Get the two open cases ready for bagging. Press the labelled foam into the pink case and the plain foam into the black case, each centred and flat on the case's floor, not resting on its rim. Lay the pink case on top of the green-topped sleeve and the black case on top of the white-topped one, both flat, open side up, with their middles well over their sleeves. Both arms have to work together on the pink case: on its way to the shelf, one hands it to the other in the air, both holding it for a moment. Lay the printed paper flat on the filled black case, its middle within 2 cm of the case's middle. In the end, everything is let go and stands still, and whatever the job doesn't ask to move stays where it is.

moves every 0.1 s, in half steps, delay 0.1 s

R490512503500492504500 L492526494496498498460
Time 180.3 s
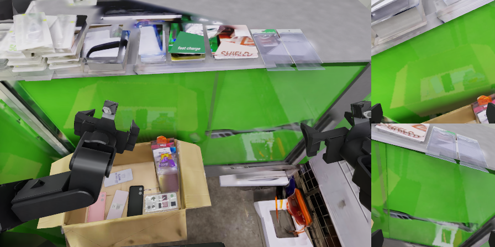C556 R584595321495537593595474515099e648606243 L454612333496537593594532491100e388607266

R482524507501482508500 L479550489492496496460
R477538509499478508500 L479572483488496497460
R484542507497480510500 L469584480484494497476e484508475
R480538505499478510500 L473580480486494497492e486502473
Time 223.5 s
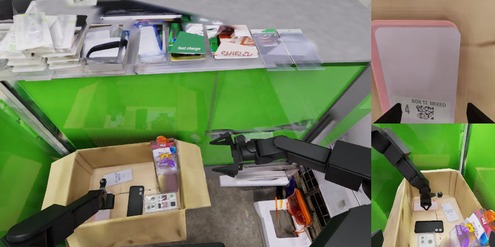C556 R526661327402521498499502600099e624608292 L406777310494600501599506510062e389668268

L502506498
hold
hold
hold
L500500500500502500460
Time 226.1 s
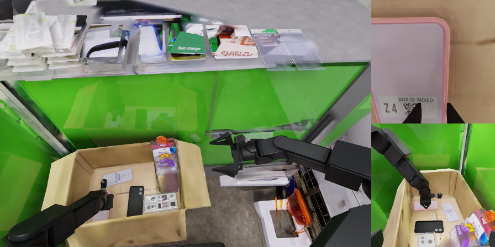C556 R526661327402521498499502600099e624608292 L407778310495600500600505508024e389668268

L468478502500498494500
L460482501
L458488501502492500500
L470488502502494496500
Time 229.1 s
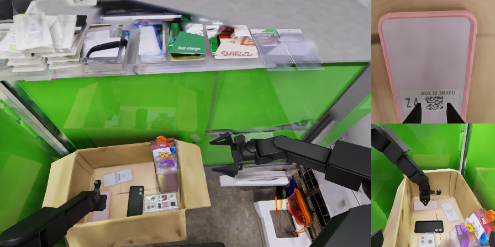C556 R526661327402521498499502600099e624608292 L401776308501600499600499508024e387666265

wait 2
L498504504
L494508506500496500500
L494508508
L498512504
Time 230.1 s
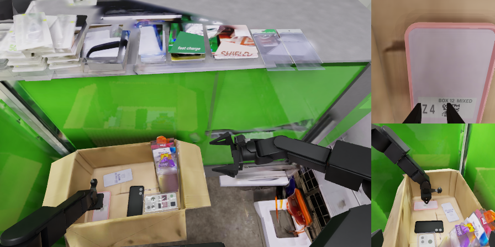C556 R526661327402521498499502600099e624608292 L397777310499600500599501511024e387666265

L514526495
L513522491
L515518491
L517514491
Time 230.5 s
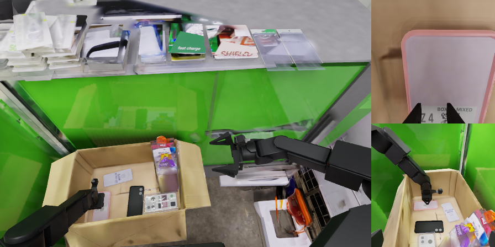C556 R526661327402521498499502600099e624608292 L397778311499600501599501511024e388667266

L515514491
L517514491
L517514491
L517514491
L517514491
L517514491
L512512493
L508508495
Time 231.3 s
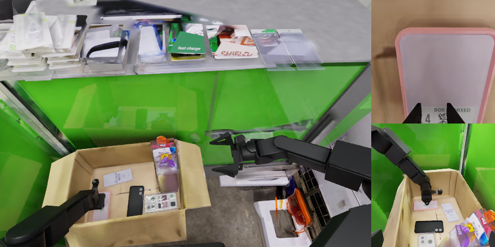C556 R526661327402521498499502600099e624608292 L398779311499600500599501511024e388668266

L508508495
L508508495
L508508495
L508508495
L508508495
L508508495
L500500500500500500500
hold
L500498500
L500496498
L500494498
L500492498
L498492498
L496490498
L498488498
L500488498
L504490500
L514490503
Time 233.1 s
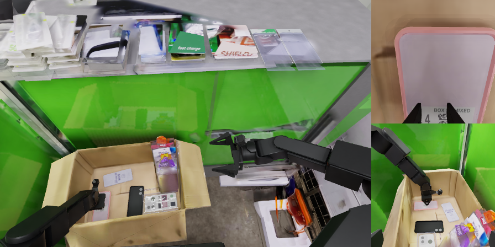C556 R526661327402521498499502600099e624608292 L398779311499600500599501511024e389668266

L522492503
L532492506
L530492506502504496500
L534496506502504496500
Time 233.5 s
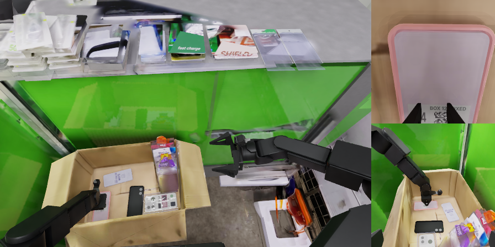C556 R526661327402521498499502600099e624608292 L400779310499600500599501512024e389668267

L538500508
L532502508500504496500
L524500504500504494500
L518500503
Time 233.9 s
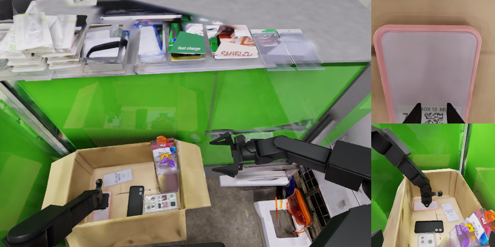C556 R526661327402521498499502600099e624608292 L403779311499600500599501511024e389669267

L514500501
L504486500
L496472498
L494458494498502498500
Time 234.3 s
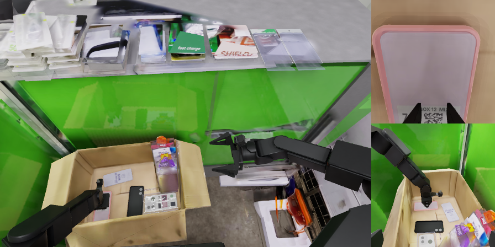C556 R526661327402521498499502600099e624608292 L403779311500600500599500511024e389668267

L497452488494502498500
L493458490494500500500
L498468494494500500500
L504480494
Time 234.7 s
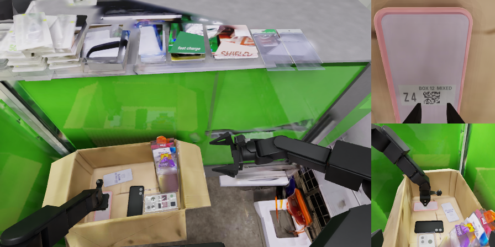C556 R526661327402521498499502600099e624608292 L405775308502600494599499510024e387666266

L498486502
L494490504
L492494503
L500500500
hold
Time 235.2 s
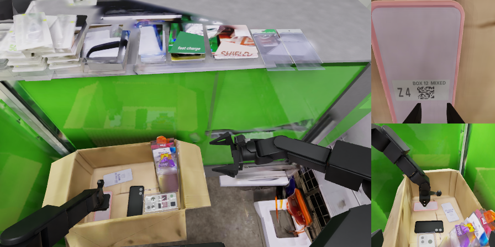C556 R526661327402521498499502600099e624608292 L406774307503600493599498510024e387666266

L498496500
L496494502
L496494502
L496494502
L496494502
L496496498
L496496498
L496496498
L494496498
L496496498
L494496498
L494496498
L494496498
L494496498
L494496498
L496498500
hold
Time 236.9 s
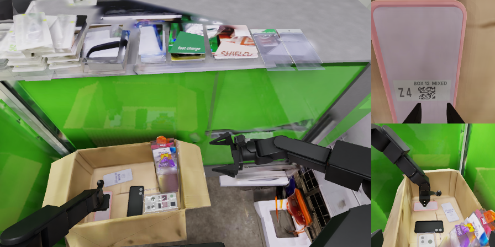C556 R526661327402521498499502600099e624608292 L406774307502600493599498510024e387665266

hold
L490480503500500500540
L480462507500502500540
L477470511502502500540
L473488508502500502538
